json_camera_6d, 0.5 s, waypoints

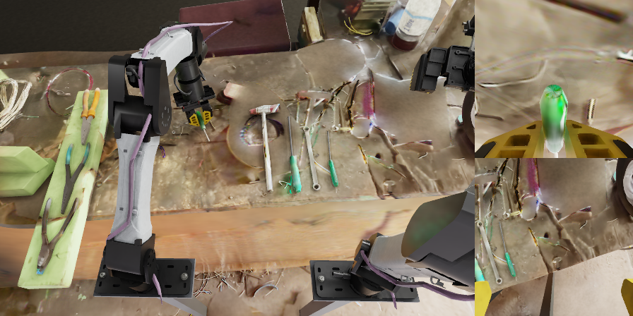R 366 -115 528, 16 9 98, 96 21 -18, 94. L -101 -103 867, 13 72 68, 94 -30 13, 14. Camera 710, -4 -51 -86
{"right": {"position": [0.366, -0.115, 0.528], "rotation": [0.221, -0.974, 0.055, 0.962, 0.208, -0.179], "gripper": 0.094}, "left": {"position": [-0.101, -0.103, 0.867], "rotation": [-0.302, -0.625, 0.720, 0.944, -0.302, 0.134], "gripper": 0.014}}

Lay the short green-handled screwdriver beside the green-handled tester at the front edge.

{"right": {"position": [0.366, -0.115, 0.527], "rotation": [0.220, -0.974, 0.055, 0.962, 0.207, -0.178], "gripper": 0.094}, "left": {"position": [-0.106, -0.111, 0.829], "rotation": [-0.301, -0.629, 0.717, 0.944, -0.303, 0.131], "gripper": 0.000}}
